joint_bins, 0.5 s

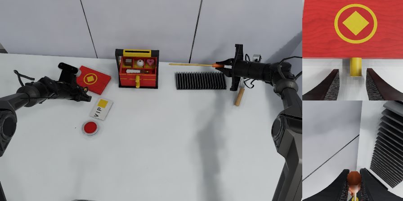R joints -12 141 -113 66 54 22, 594 -266 95, 54 65 -54, -70 0 -71, 14. L joints -1 124 -75 -40 17 58, 499 260 23, 50 -19 -84, -36 -93 0, 31. Camera 11 -37 827, 50 2 -87, 5 -100 0

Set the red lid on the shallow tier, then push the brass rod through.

128 128 128 128 128 128 0 127 133 126 123 126 133 82
